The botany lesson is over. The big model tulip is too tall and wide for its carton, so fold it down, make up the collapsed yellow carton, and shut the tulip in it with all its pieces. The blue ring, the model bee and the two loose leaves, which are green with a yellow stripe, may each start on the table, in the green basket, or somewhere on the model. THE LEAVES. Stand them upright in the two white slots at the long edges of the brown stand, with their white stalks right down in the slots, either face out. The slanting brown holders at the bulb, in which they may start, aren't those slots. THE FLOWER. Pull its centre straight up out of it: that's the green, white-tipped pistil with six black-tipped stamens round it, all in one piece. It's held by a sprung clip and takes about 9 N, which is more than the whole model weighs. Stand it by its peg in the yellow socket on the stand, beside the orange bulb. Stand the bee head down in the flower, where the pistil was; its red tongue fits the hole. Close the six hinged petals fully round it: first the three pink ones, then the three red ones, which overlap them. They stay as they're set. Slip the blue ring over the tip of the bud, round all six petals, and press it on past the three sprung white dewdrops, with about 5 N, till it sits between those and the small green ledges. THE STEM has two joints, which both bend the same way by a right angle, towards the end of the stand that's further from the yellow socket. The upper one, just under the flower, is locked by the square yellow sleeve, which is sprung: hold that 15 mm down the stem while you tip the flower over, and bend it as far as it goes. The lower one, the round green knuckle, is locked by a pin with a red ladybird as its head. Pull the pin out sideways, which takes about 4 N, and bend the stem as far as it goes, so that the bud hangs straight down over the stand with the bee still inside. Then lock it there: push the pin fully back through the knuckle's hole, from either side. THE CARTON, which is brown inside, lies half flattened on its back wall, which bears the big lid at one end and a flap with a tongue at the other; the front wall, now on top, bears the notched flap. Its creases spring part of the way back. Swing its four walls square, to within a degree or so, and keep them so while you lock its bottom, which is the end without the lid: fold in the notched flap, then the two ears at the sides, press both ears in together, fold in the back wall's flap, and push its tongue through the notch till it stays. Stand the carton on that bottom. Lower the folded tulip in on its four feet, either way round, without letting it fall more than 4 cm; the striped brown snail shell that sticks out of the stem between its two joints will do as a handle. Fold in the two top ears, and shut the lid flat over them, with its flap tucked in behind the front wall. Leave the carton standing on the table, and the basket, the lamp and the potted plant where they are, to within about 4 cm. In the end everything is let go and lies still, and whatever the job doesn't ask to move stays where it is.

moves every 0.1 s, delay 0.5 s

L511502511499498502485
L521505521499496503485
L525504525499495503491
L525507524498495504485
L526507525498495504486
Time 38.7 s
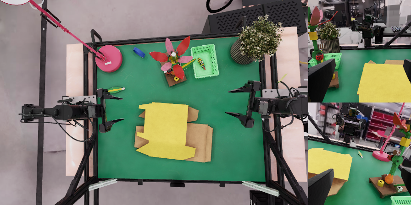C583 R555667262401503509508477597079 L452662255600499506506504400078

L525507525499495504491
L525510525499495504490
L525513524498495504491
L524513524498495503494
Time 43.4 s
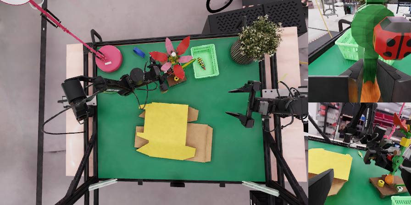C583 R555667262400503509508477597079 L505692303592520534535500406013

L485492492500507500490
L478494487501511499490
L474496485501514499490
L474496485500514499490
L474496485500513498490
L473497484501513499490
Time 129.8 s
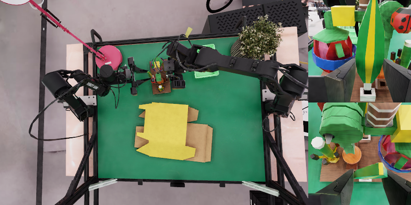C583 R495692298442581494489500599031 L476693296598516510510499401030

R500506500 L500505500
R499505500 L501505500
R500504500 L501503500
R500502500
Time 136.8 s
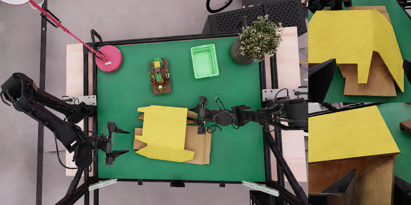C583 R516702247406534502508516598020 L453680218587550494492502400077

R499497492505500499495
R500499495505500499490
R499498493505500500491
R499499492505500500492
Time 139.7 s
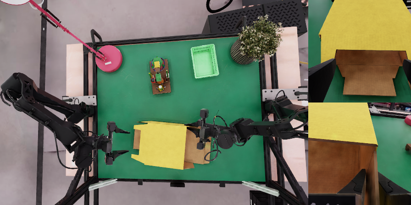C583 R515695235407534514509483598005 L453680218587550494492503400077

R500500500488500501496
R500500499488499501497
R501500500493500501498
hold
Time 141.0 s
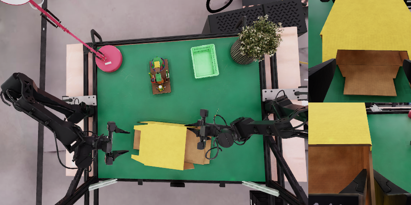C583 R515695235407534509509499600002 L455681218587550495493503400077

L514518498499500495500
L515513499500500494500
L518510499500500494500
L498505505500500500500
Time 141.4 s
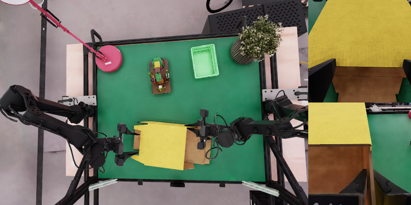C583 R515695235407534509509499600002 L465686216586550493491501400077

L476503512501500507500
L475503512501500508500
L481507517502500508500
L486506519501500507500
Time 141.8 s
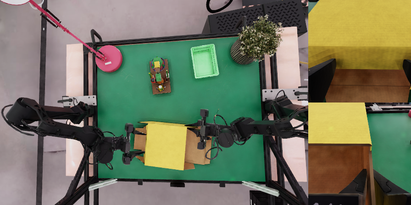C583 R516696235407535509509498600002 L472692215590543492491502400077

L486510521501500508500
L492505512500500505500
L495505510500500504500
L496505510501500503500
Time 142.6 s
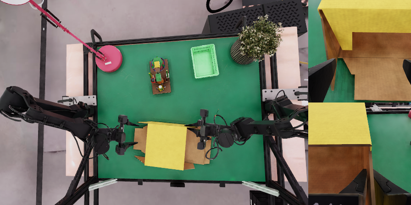C583 R515696235407534509509499600002 L460695226581558493491501400077

L498502505
L498503505501500502500
L498503505
L498502504500501502500
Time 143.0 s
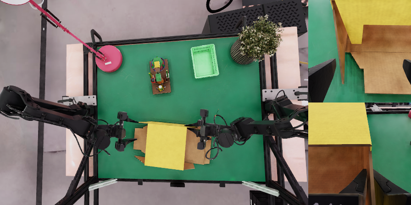C583 R515696235407534509509499600002 L459696229579560493491500400077

L499501503
hold
hold
hold
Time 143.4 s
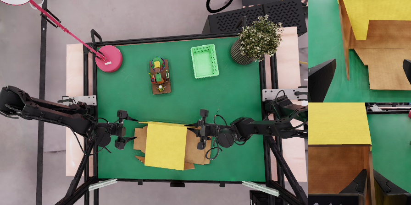C583 R515696235407534509509499600002 L458697231578562494491501400077

hold
hold
hold
hold
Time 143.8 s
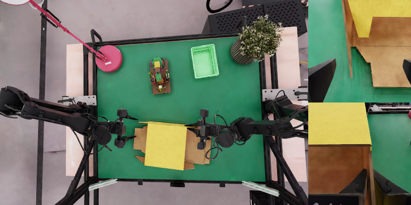C583 R515696235407534509509499600002 L458697232577563493490500400077

L502515499
L505530499501499500500
L504525499
L503509487
L503501476
L507499471
L509500472
L514500475
L518500478
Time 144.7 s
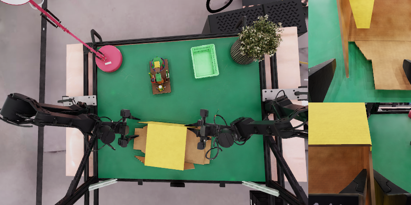C583 R515696235407534509509499600002 L459706230577563494491502400077

L522499486
L525498492
L497487498
L468477501
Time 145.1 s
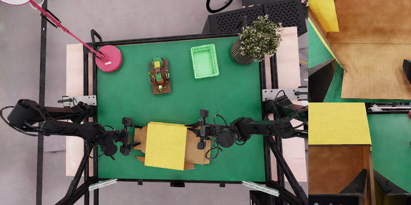C583 R515696235407534509509499600002 L463706219577563494491502400077

L462473485
L470474472
L483486463
L490503465
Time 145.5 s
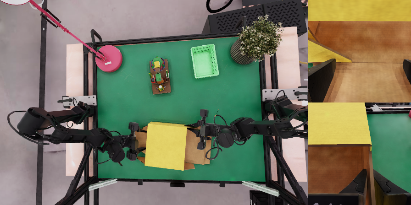C583 R515696235407534509509499600002 L466703215578562494491502400077

L496508474
L500518490
L504530503
L504527505
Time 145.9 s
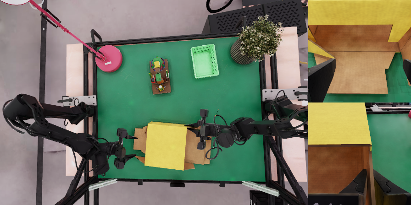C583 R515696235407534509509499600002 L456696204578563495491503400077

L506512515
L509503527
L514500532
L518500528
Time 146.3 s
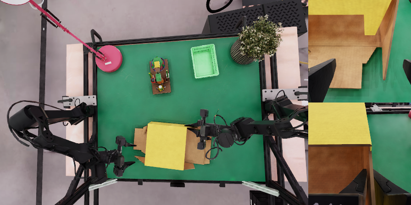C583 R515695235407534509509499600002 L456703200578562495491503400077

L522500521
L526500514
L527499506
L527498499
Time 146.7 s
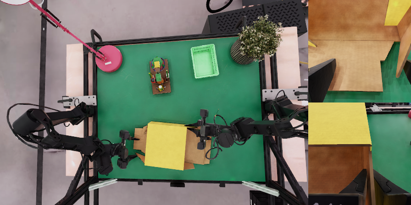C583 R515695235407534509510498600002 L460706210578563495491502400077

L502496499
L477495503
L463496505
L477497504
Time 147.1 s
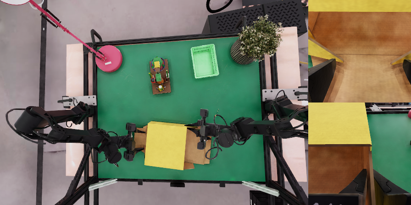C583 R515696235407534509510498600002 L468706216577563495491502400077

L478498503500500499489
L475497503500500499489
L473498503500500500493
L479498503
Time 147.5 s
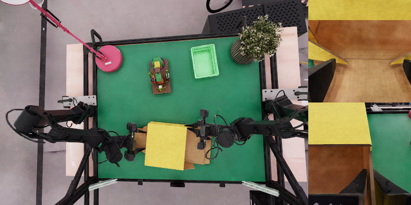C583 R515696235407534509509498600002 L462705216577563494491502400077

L485498502
L490503502500499500492
L493507501500499500492
L495508501500500500495
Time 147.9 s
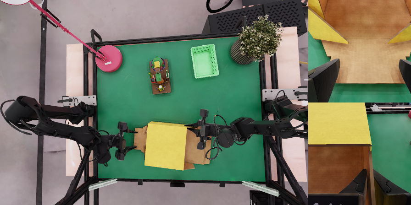C583 R515696235407534509509498600002 L453703217578562494490503401067

L496506501
L497505501
L497505501
L497505501
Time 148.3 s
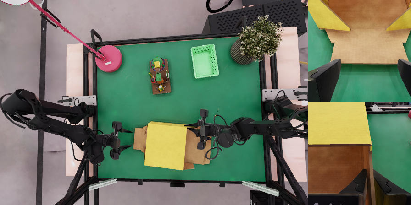C583 R515696235407534509509498600002 L449704217578562495491503400061

L497504501
L497504501
L498503501
hold
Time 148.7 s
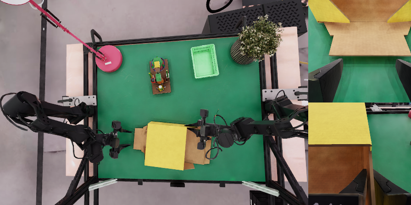C583 R515696235407534509509498600002 L447707217578562494490503401060

hold
hold
hold
L503503499
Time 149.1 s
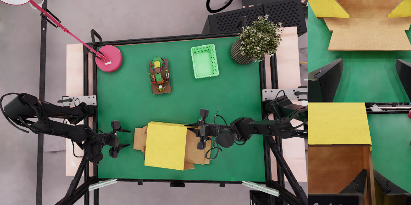C583 R515696235407534509509498600002 L446708217578562494490503401060

L506506499
L507507499
L508507499
L510502499
L512496498
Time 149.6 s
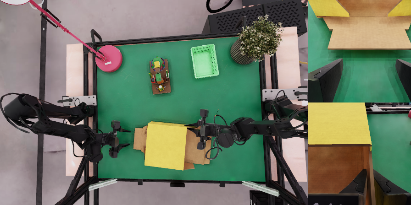C583 R515696235407534509509498600002 L447708218578562495491503400060

L511489498499500498500
L509485499499500496500
L511481498499500494500
L513480498499500494500
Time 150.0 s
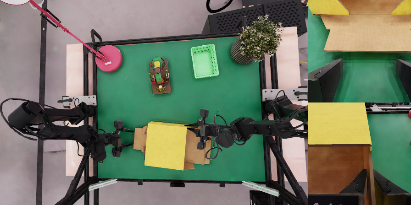C583 R515696235407534509509498600002 L450711217578562494491502400060

L517480498499500494500
L518481498499500494500
L521483497499500494500
L522486496499500495500
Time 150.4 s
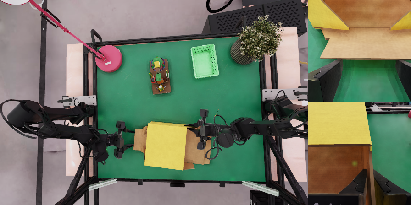C583 R515695235407534509509499600002 L454706217580559494491502400060

L524490497499500493500
L524493496499500491500
L522496497499500492500
L518498497499500494500
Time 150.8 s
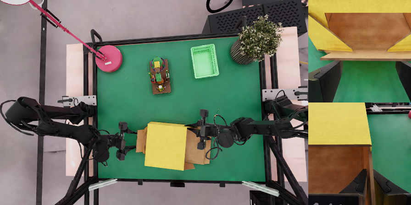C583 R515695235406534509509499600002 L461699216585553494491502400060

L516500498499500495500
L516501498499500496500
L511499498
L505498499
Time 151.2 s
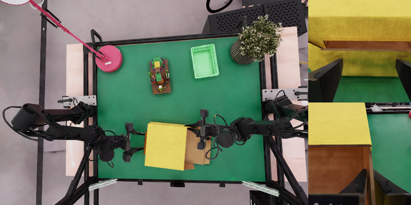C583 R515695235406534509509499600002 L470697215590544493492502400060

L486496501501500501500
L472491502500500502500
L467491504501500503500
L478495504
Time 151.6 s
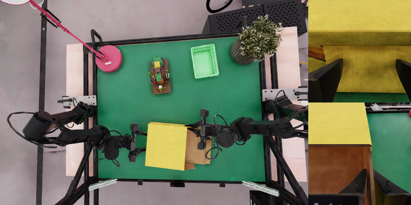C583 R516696235407535509509498600002 L476697215592540493492501400060

L482495502
L482495502500500501500
L483496502
L487497502500500502500
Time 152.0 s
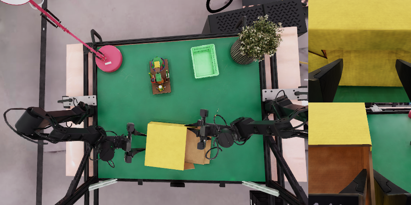C583 R515695235407534509509499600002 L467694215591541493491502400060

L489497502
L491498501
L493498500
L494499501
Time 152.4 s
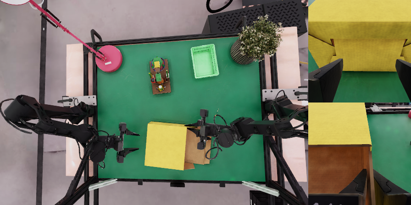C583 R515695235407534509509499600002 L460693216590543493491503400060

L495499501500500501500
L495498501
L495499501
L496498500
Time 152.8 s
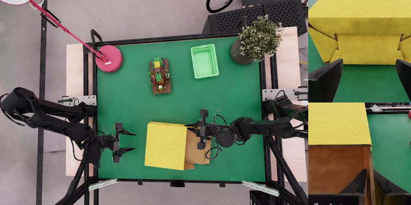C583 R515695235407534509509499600002 L456691216590544493491502400060

L498500500
L499500500
hold
hold
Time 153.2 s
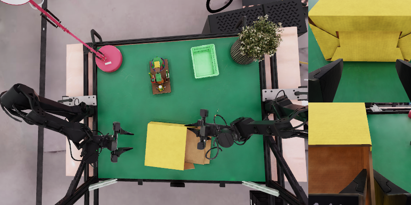C583 R515695235407534509509499600002 L454691217589544493491502400060

hold
hold
R496487503499500493498
R492474508498500487498
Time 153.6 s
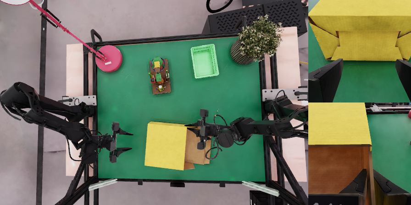C583 R515695235407534509509499600002 L454691217589544493491502400060

R493476508498500488498
R492476508498500488498
R488471510498501486498
R490478508498501490498
R490481507498500489498
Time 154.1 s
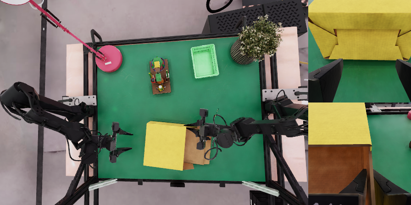C583 R514691237410543510510497599002 L454690217589544493491502400060

R485476509498500486498
R484475511497501485498 L500493513500500502492
R486482509497501487498 L499485526501501503492
R487485508498501488498 L499482532501502503495
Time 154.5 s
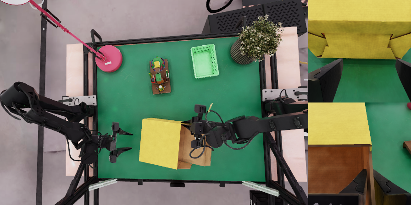C583 R510681240419558509510498599002 L454690217589544493491502400060

R491489505499500493498 L499488520
R490491505499500493498 L499487519500501502493
R487491507498500490498 L499483525500500502493
R485487509498501489498 L499480532501501503495
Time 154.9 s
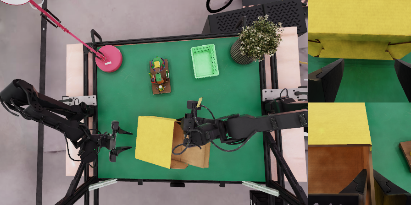C583 R504673244433574508511499599002 L454687223588547493491502400053

R490492505499500493498 L499487520
R490494506499500493498 L499487519500502501492
R487494507498500490498 L499484525500501502493
R483492510498501489498 L499479531500501502495
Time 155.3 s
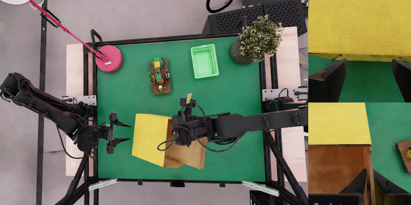C583 R500670246441581508512499599002 L453682231586550493491502400048

R489495505499501493498 L499486519
R496498501 L509502505
L519517497
L523523497
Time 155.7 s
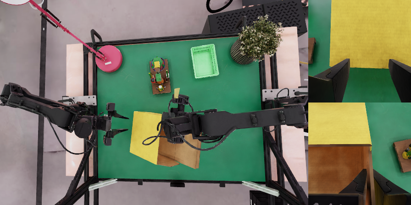C583 R495667250454589506513499599002 L452675243585553491489500401041

L520526497
L519527497
L520529497
L522526497
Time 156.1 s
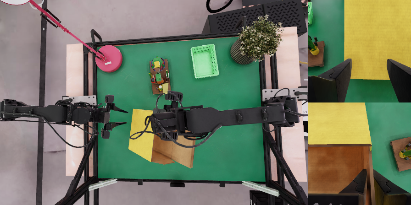C583 R493666250458591506513499599002 L457676246585552490488500401040

L524524496
L526521496
L528518496
L526514496
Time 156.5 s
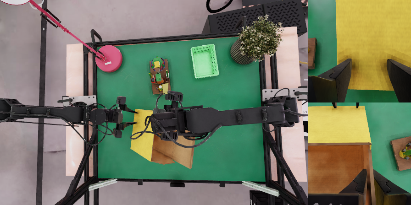C583 R493667250459591506513499599002 L464687245584553490488500401040

L524511497
L519508497
L516505497
L495498502
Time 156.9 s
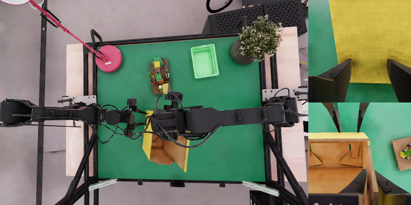C583 R493667250459591506513499599002 L475697243584554490488500401040

L476492506
L467492507500500501500
R501506500 L475487516501499503500
R501509501 L482482524501497504500
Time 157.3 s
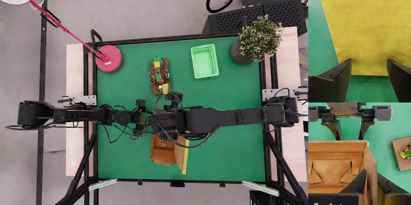C583 R493667250459591506513499599002 L481700243584554490488500401040

R500511500 L486482526501497504500
R500509500 L490481526500497503494
R500506500 L491480529500497504494
R501507500 L493480529501497504500
